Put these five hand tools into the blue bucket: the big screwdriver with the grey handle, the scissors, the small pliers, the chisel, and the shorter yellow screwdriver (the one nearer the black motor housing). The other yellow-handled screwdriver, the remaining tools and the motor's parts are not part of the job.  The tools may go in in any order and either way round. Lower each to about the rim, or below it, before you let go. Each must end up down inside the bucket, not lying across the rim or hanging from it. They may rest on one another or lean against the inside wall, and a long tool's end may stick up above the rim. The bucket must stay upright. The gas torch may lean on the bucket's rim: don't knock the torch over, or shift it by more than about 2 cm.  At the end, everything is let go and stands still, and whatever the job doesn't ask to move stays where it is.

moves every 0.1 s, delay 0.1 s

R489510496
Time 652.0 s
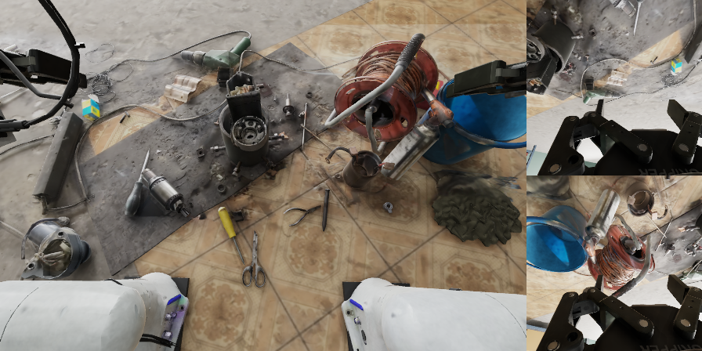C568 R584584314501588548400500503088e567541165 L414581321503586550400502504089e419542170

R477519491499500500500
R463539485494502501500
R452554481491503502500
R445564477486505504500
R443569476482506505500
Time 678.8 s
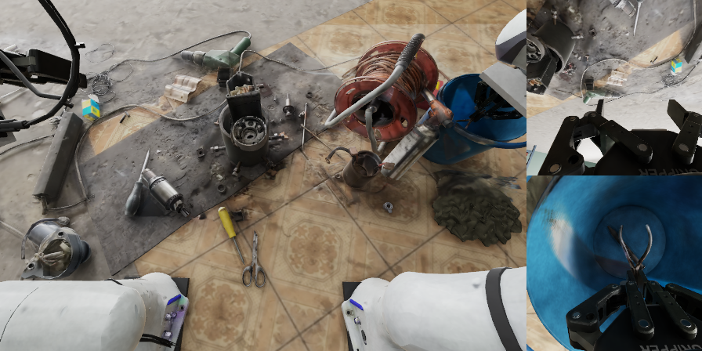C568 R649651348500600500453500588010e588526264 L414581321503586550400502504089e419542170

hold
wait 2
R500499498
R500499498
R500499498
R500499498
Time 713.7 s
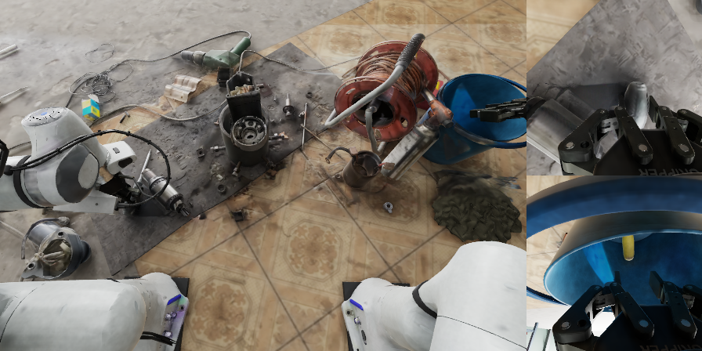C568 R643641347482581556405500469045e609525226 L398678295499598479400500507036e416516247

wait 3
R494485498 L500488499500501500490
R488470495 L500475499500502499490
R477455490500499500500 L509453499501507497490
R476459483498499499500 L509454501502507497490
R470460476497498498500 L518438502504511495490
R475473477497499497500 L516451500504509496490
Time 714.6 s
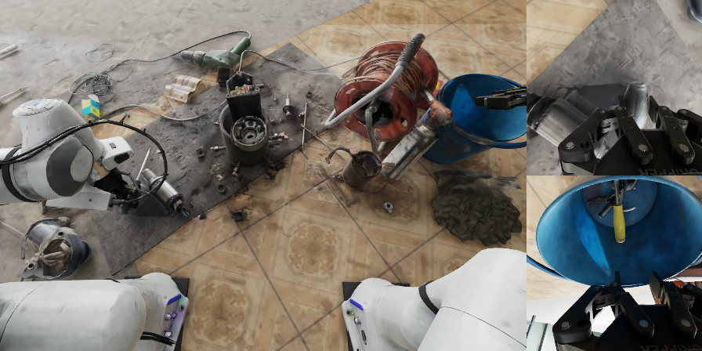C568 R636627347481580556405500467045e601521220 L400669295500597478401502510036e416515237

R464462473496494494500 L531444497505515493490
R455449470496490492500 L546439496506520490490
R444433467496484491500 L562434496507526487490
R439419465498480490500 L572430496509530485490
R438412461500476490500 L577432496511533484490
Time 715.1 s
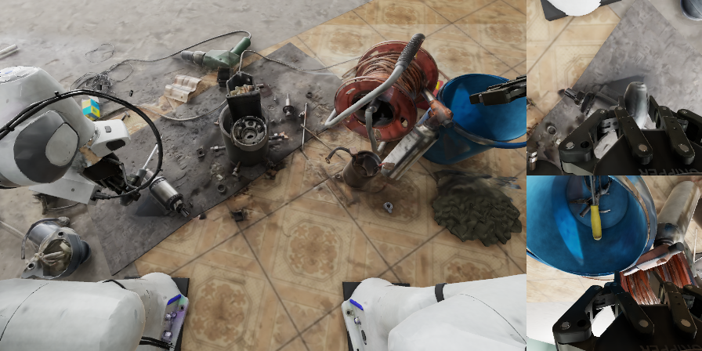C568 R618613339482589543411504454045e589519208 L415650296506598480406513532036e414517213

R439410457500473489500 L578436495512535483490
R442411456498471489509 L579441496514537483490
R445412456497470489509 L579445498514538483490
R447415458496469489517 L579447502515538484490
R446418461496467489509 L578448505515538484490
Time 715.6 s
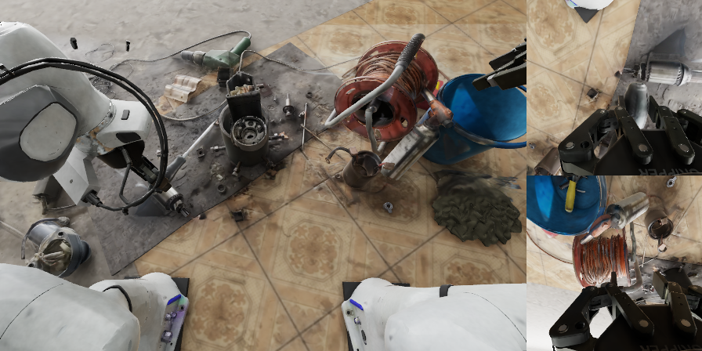C568 R594584325479593528434508425054e585524191 L445631296520597488432523570036e402525196

R441424465496466490515 L578451511516538485490
R437428468496466491507 L579454517516537486490
R428441473496467493509 L580457523517534487490
R420452478496468495500 L580461527516532489490
R415474486496472498500 L580465531515529491490
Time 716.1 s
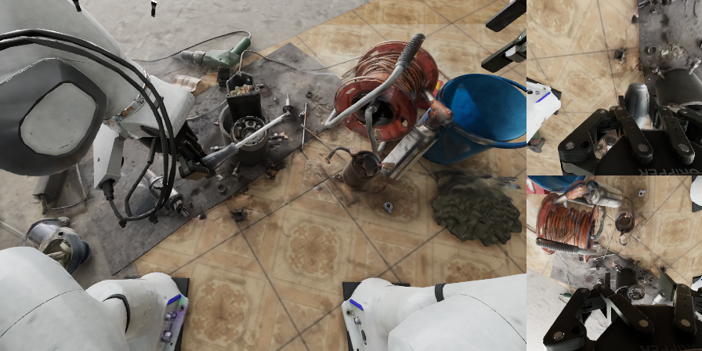C568 R568561314481597512469506405072e588524192 L474615299535594496473515595036e392526203

R412491493495475499500 L581468535513527492490
R425513499496480500500 L581471536511523494490
R438528501496483501500 L581474537510519496490
R454546503498489502500 L573479533507513498490
R463560503501493503500 L566482530504509499490
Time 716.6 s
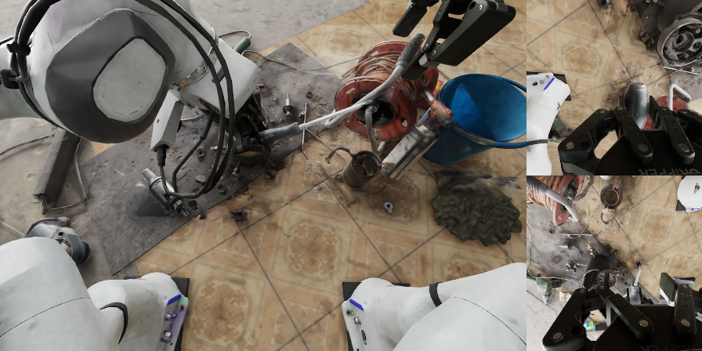C568 R540566312482598500492499400072e588521200 L503605307542591498499502600036e398519220

R468557501502496504500 L552486524502505500490
R469549498503497504500 L540488519502504500490
R474538497503497504500 L525490514502502500490
R478533498503498504500 L514491510
R483530500503499504500 L507491507
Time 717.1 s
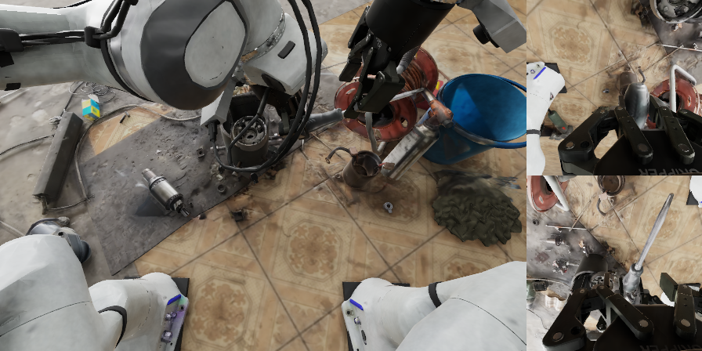C568 R531587312483598499496498400072e586520202 L517603312541591498503501600036e409515230

R485530501503499504500 L505491505
R489519501503500504500 L504492504
R491508501503499504500 L503493504
R492499501503499504460 L502496503
R493494502503499504460 L500498502
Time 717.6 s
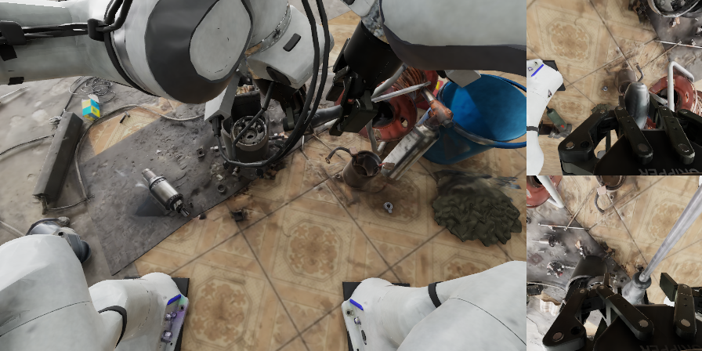C568 R529596312482598499496498400071e586519203 L518601313542591498503500600036e410515230

R493493502503499504460
R493493502503499504460 L499501501
R495494501503499503460 L499502501
R497495500502499502470
R499495499502499502474 L501502497
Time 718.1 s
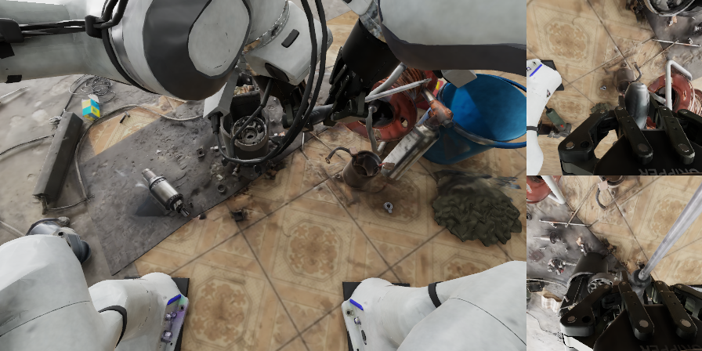C568 R527596313481598500496499400026e586519203 L518601314543591499503500600036e410515230

R499496499502499502474 L501502497
R499496499502499501474 L501502497
R499496499 L501502497
R499496499 L501502497
R499496499 L501502497
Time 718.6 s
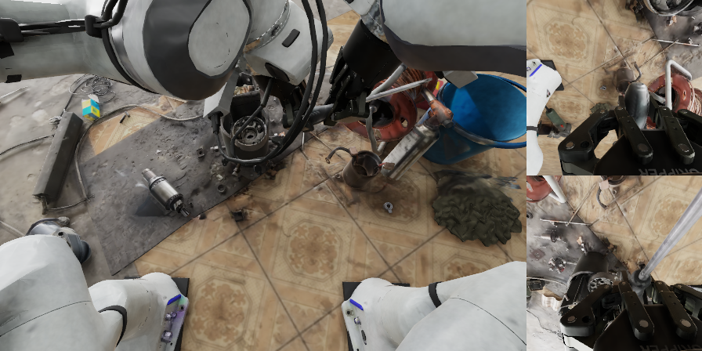C568 R527596313480598501496500400026e585519202 L518600314543590499503499600036e410515230

R498496500 L500503498
R498497500 L500503498
R497497500 L499503498
R497497500 L499504498
R497497500 L499504498
R497497500 L499504498
R497497500 L499504498
R497497500 L499504498
R497497500 L499504498
R497497500 L499504498499500500523
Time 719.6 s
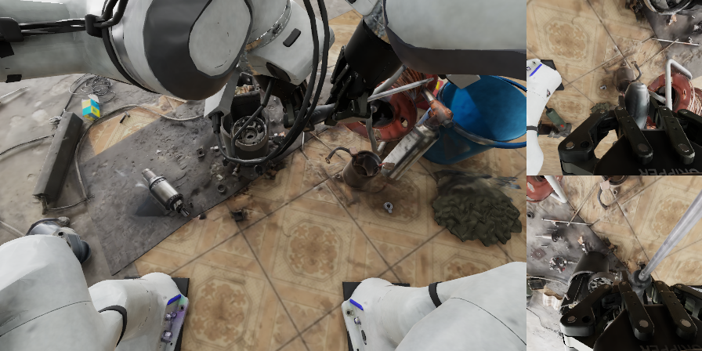C568 R528595313480598501496501400026e586520201 L518600313543590499503499600036e410515230

R497497500 L499504498499500500523
R497497500 L499504498499501500523
R499498499 L499503498499501501516
R504502499 L498502499
R505504500497501499490 L498499500
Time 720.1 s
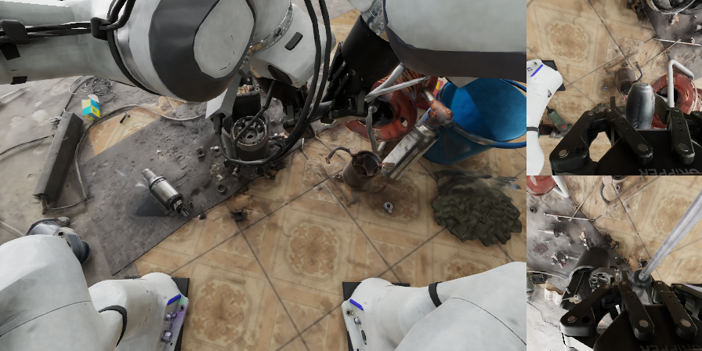C568 R526593313478598503498503400026e586520201 L519602313542591498504500600058e411515230

R506505500497502499490 L498498501
R505505500497501499490 L498497501
R504505500497501499490 L498497501
R502504500 L498497501
R500503501 L498497501
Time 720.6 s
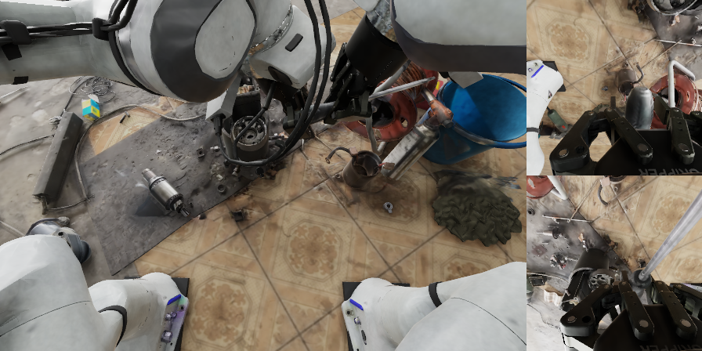C568 R527594312478598502496501400026e586520201 L519602313542591498504500600058e411515230

R499503502 L498498500
R499502502 L494487500
R499501502 L489477499
R516497504 L482472499
R533495505 L475471499
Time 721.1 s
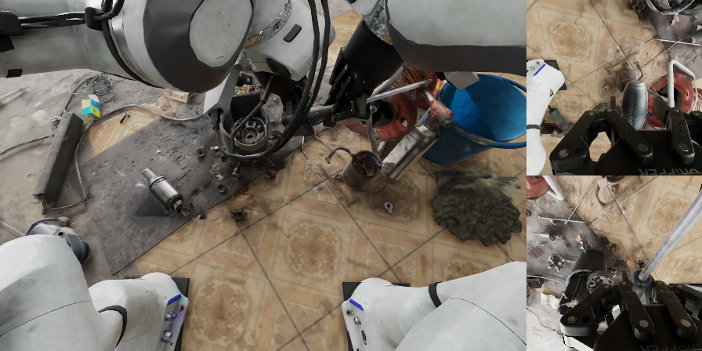C568 R527595312478598500496499400026e586520202 L518598313542591496505502600058e409515229

R561494510 L455475497501495501500
R583495512501500499490 L439478494501492502500
R598494515502500498490 L423483489501484504500
R604493515502501497490 L414488483500478505500
R603493515502501496490 L413492478501473505500
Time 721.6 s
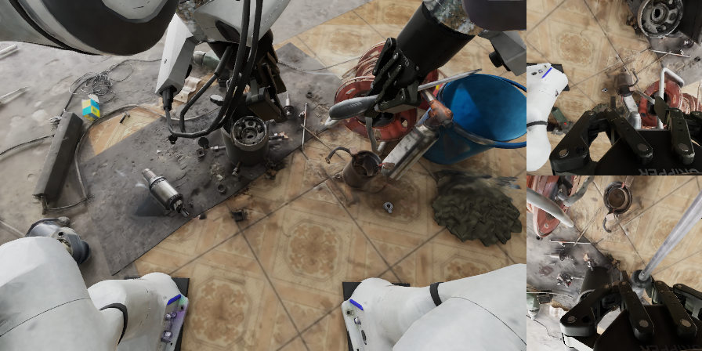C568 R554596318480598499493498400026e588520202 L499589314540592499496503600058e400519219

R600493515502501495490 L415495475501471505500
R599498517501501494490 L414498474502470505500
R599503520500502493490 L411500473503469506500
R599510523499502492490 L417502476504474505500
R599515525498503491490 L425503478504479504500
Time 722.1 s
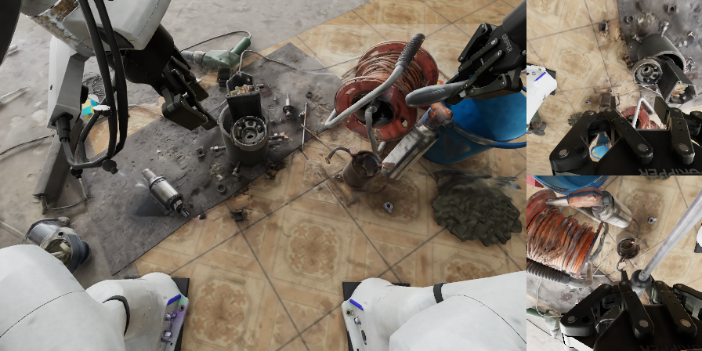C568 R591595323485599502487500401026e588520205 L468586308534594509464504593058e390530197

R599521529498503491490 L443504482504486502500
R599526531498503491490 L457504487503491502500
R597534533499502491490 L474505492503494502500
R595541533499502491490 L485505496503496502500
R580551534499501492490 L492506499502497502500
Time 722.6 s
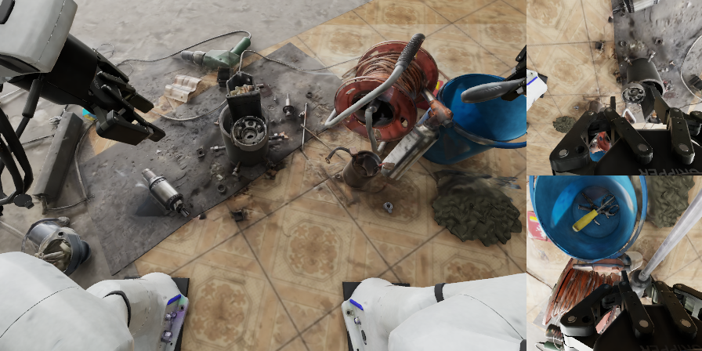C568 R627605331494600502481500402026e584516223 L453586303533594513456503590058e388540184

R566559535499501494490 L494506500502497502500
R545573535499501495490 L494505500502497502500
R530584534498500495490 L494505500502497502500
R516587528498499496490 L495503500502497502500
R506585523498499497490 L496502500502497501500
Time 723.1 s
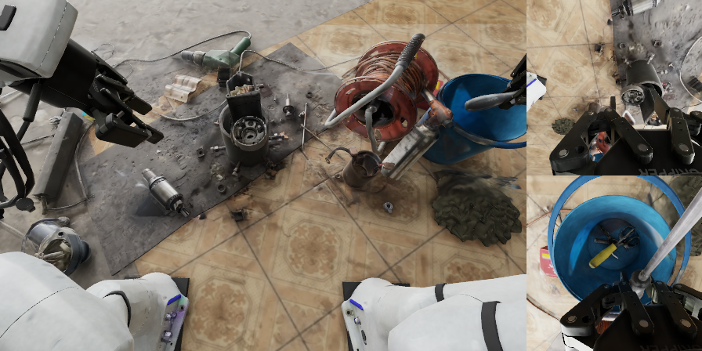C568 R642630342499600501478500402026e577519251 L452587303531594513455502589058e388540183

R502568515 L498500500502498500500
R502551510
R503527505503499502490
R505509503504499503490 L502500502
R505498503505499503490 L502500502
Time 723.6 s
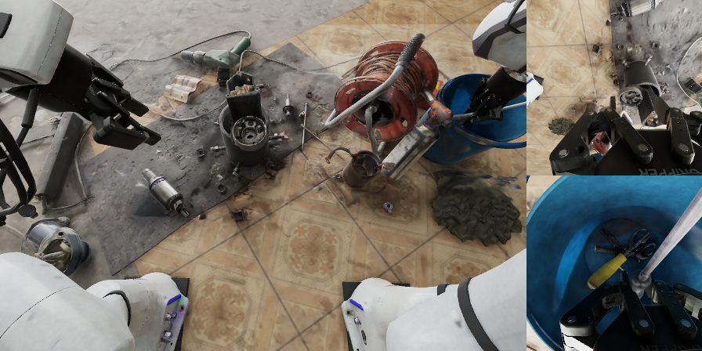C568 R641651346503600496478497403026e573526270 L451587303531594516453501588058e387542181

R504495503505499503490
R502496502504499503490
R500497501504498503490
R500498500503499503490
R499497500503499502490
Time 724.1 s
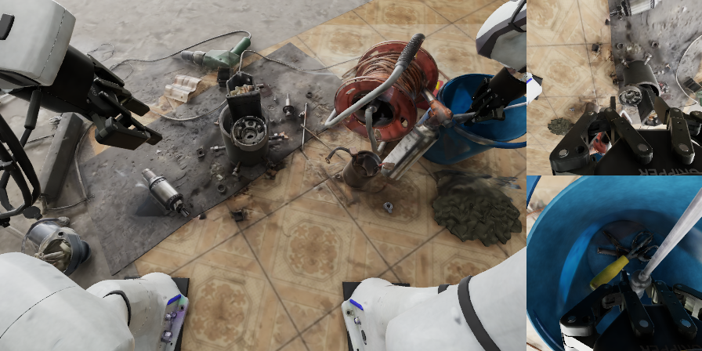C568 R643651346501600498479499402026e574527270 L452587303531594516453500588058e387542181

R497497499
R496497499
R496498498
R496501497
R498502497
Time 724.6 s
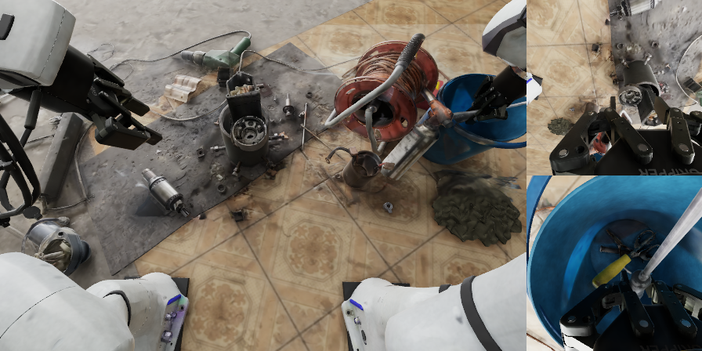C568 R643649347500600501479501402026e575526269 L452587303531594516453500588058e387542181

R499503497
R500502499
hold
hold
hold
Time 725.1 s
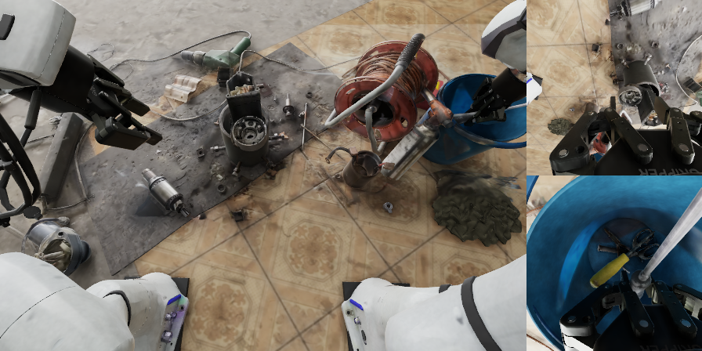C568 R642650346500600501479501402026e575526268 L452587303531594516453500588058e387542181

hold
hold
hold
hold
hold
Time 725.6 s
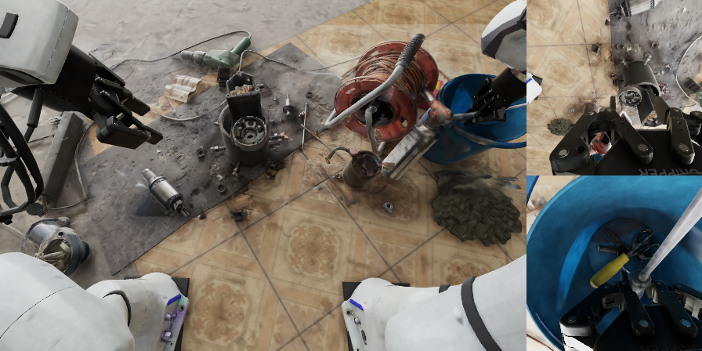C568 R642650346500600501479501402026e575526268 L452587304531594516453500588058e388541182

hold
hold
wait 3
R502500500499500500520
R502500500499500500520
R502500500499500500520
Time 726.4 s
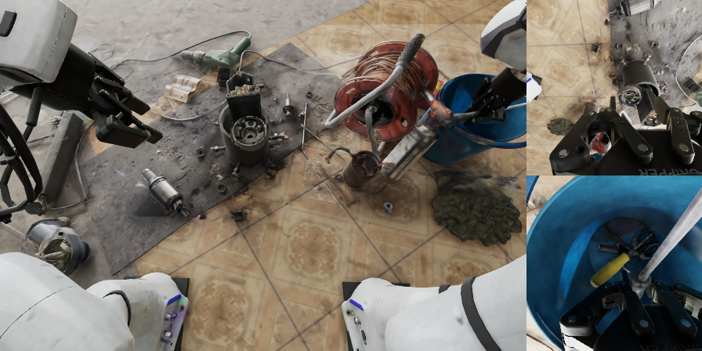C568 R642650347500600501479501402033e575526268 L452587304531594516453500588058e388541182

R501500499499500500513
R501501498
R500502497
R500502497
R500502497
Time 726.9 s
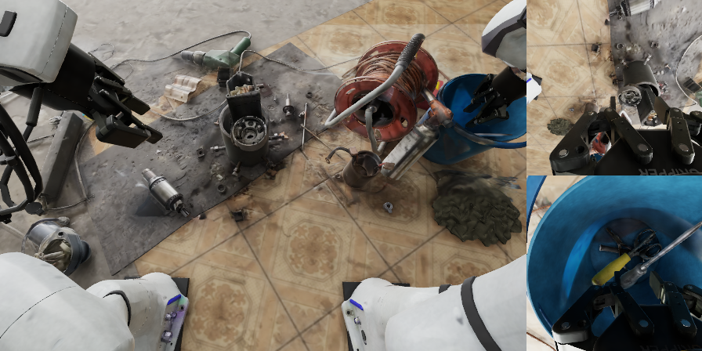C568 R642649347500600501479501402046e575526268 L452587304531594516453500588058e388541182

R500502498
R501502499
hold
R501489500
R502477500
R501454500
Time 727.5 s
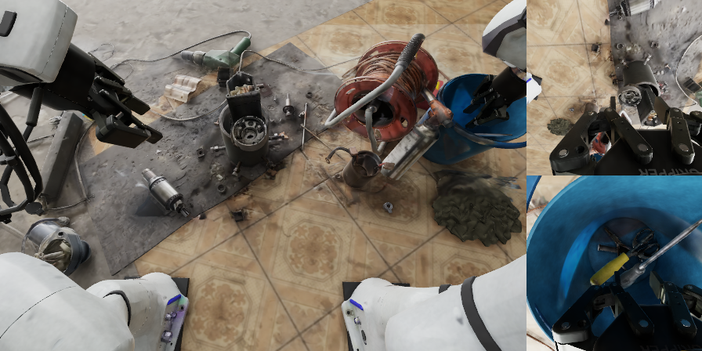C568 R643649346500600500480500402046e575525266 L452587304531594516453500588058e388541182

R499434500
R495419500
R492412499503502502500
R492419498503502502500
R492429497503502502500
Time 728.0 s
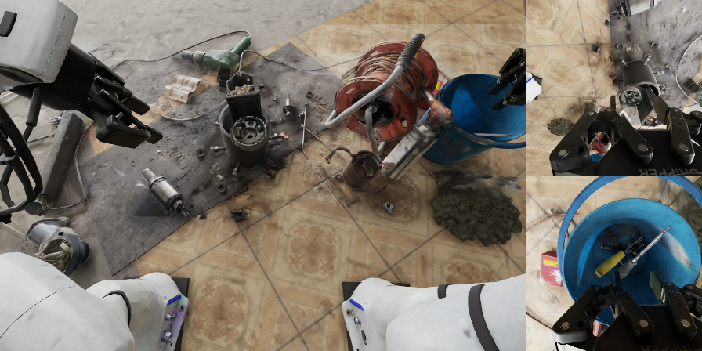C568 R644624347501600498481498402046e576521258 L452587304531594516453500588058e388541182

R493447498502502501500
R494461499
R495478500
R495488500
R495494500
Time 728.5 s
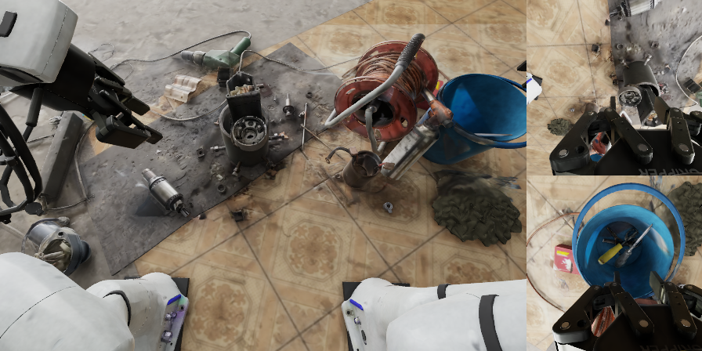C568 R644610346499600500481500402046e578518250 L452587304530594516453500588058e388541182

R495496500
R495496500
R495496500
R495496500
R496496500
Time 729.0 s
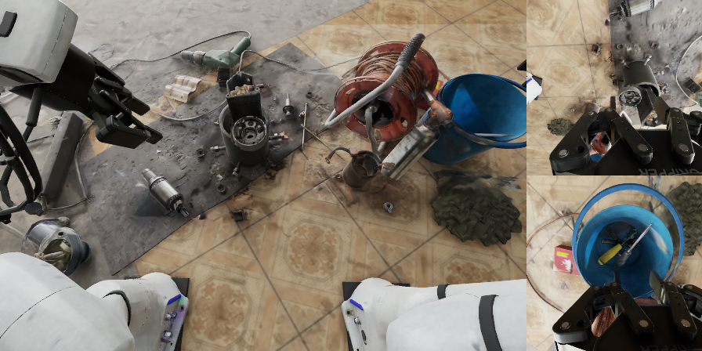C568 R643610346500600499479499402046e578518250 L452587304530594516453500588058e388541182

R497496499
R498498499
R498500499
R498501499
R499503499
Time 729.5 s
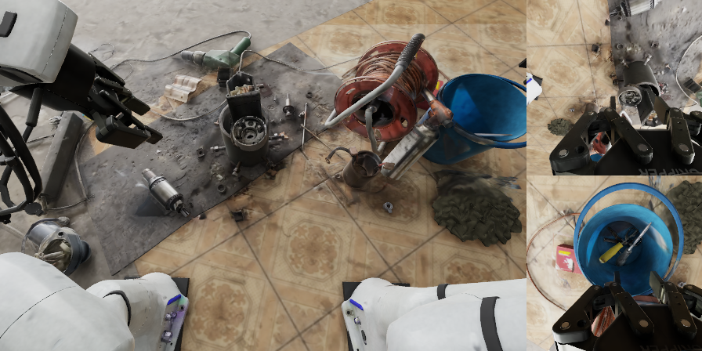C568 R643608346500600500479500402046e578518249 L452587303531594516453500588058e388541182

R500503499
R501502499
hold
hold
hold
